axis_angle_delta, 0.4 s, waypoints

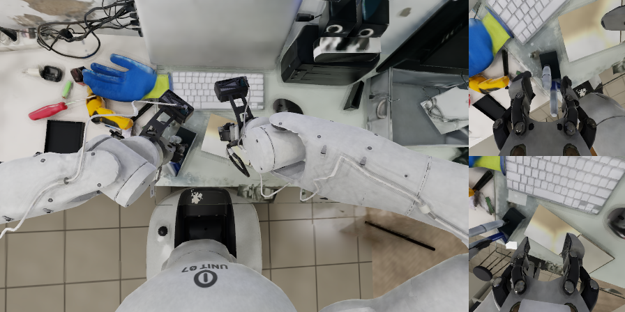R 402 -70 114, 29 23 -93, 29 -95 -14, 67. L 366 84 115, 30 -23 -93, -59 -81 1, 53. Camera 298 2 733, 4 -12 -99, -1 -99 12

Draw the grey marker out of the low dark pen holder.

right position: 0.0 0.0 0.0; rotation: 0.08 -0.45 0.89 1.1; gripper: 6.8
left position: 0.0 0.0 -0.1; rotation: 0.31 -0.35 -0.88 0.1; gripper: 1.3
